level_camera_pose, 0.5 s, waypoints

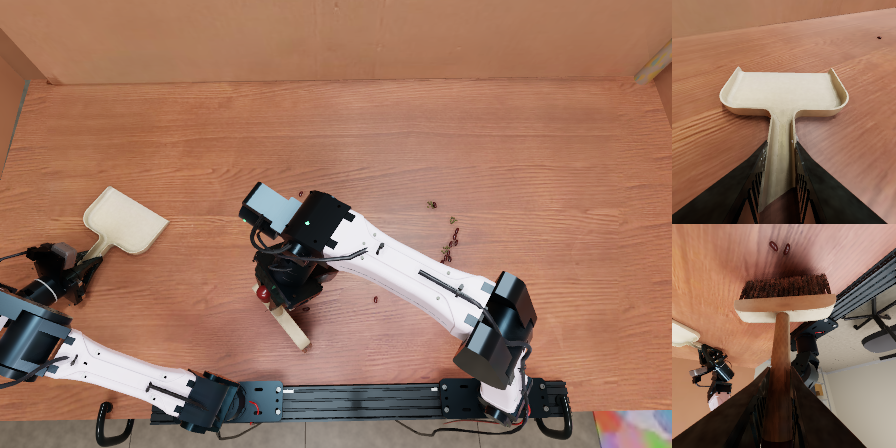R -104 704 137, -41 85 -34, 59 -4 -81, 20. L -520 883 263, 44 48 76, 87 0 -50, 26. Camera 897, 0 93 36, 100 0 0
R474676284459585466559496419020 L370721316544548576587500450026

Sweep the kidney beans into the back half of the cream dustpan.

R473672284456584467560500420000 L370721316544549575587499450000
